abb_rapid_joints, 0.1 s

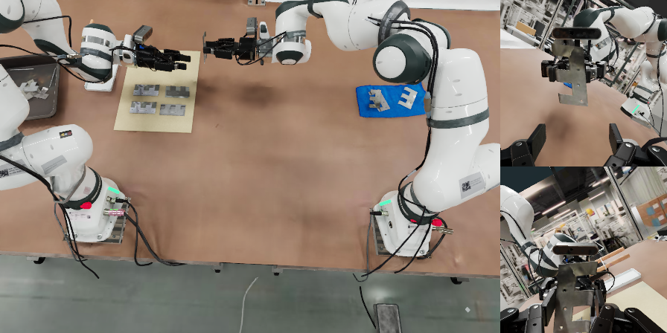R joints 26 51 22 -87 112 127 -122, 504 172 212, -1 100 0, 88 1 -47, 51. L joints 26 31 -29 -130 -79 106 127, 466 242 172, -6 -99 -9, -87 1 49, 76. Camera -285 1 1067, 37 0 -93, 4 -100 2
T_ROB_R: MoveAbsJ [25.8,51.0,21.9,-86.5,112.0,127.0,-122.3], vmax, fine, tool0;
T_ROB_R: g_MoveTo 51.3;
T_ROB_L: MoveAbsJ [25.6,30.6,-28.9,-129.7,-78.6,106.5,126.8], vmax, fine, tool0;
T_ROB_L: g_MoveTo 76.1;

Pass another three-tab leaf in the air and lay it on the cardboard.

T_ROB_R: MoveAbsJ [26.1,51.2,21.9,-85.8,111.4,127.5,-120.5], vmax, fine, tool0;
T_ROB_R: g_MoveTo 31.8;
T_ROB_L: MoveAbsJ [25.4,36.0,-31.3,-126.6,-83.3,105.8,129.6], vmax, fine, tool0;
T_ROB_L: g_MoveTo 75.6;
